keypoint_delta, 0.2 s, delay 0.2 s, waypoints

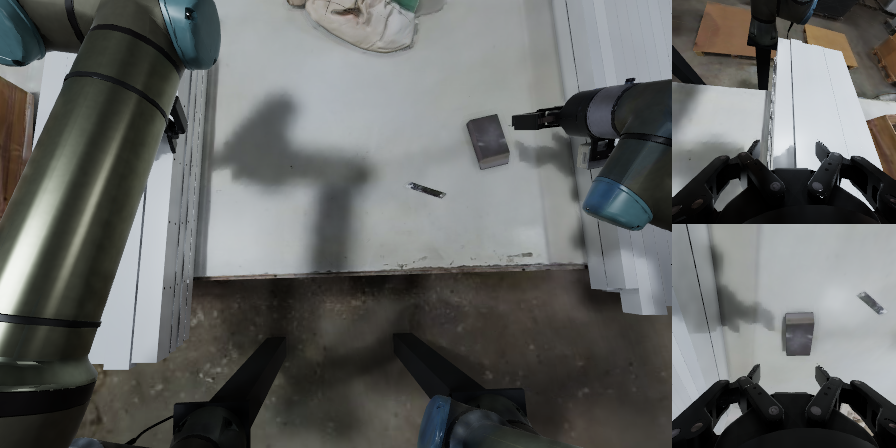R 416 624 311, -9 91 41, -98 0 -21, 87. L -329 571 222, -17 88 -45, -98 -19 1, 87. Camera 758, 2 99 14, 100 -2 0

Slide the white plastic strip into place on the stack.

R501501501502499501494499496 L490486500512511499524494498
